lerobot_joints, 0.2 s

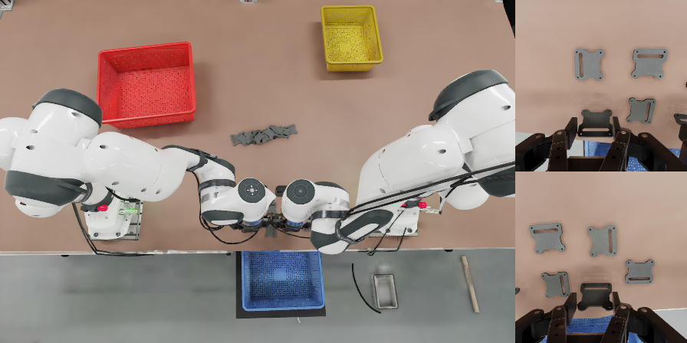R joints 122 5 -16 -155 27 159 84, -127 -142 60, -15 -2 -99, -3 -100 3, 49. L joints -105 22 3 -129 -20 149 -89, -126 4 58, -16 4 -99, 6 -100 -5, 49. Camera -249 -21 1128, 30 0 -95, -1 -100 0
{"right_j1.pos": 122.5, "right_j2.pos": 5.4, "right_j3.pos": -15.6, "right_j4.pos": -154.6, "right_j5.pos": 26.9, "right_j6.pos": 159.4, "right_j7.pos": 84.1, "right_grip.pos": 57, "left_j1.pos": -104.9, "left_j2.pos": 21.5, "left_j3.pos": 2.5, "left_j4.pos": -128.8, "left_j5.pos": -19.6, "left_j6.pos": 148.7, "left_j7.pos": -89.1, "left_grip.pos": 57}

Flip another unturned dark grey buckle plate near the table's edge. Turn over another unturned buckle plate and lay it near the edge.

{"right_j1.pos": 117.1, "right_j2.pos": 3.3, "right_j3.pos": -14.4, "right_j4.pos": -155.5, "right_j5.pos": 55.1, "right_j6.pos": 153.5, "right_j7.pos": 52.7, "right_grip.pos": 30, "left_j1.pos": -93.1, "left_j2.pos": 20.1, "left_j3.pos": -5.7, "left_j4.pos": -131.2, "left_j5.pos": -37.7, "left_j6.pos": 147.4, "left_j7.pos": -67.4, "left_grip.pos": 29}
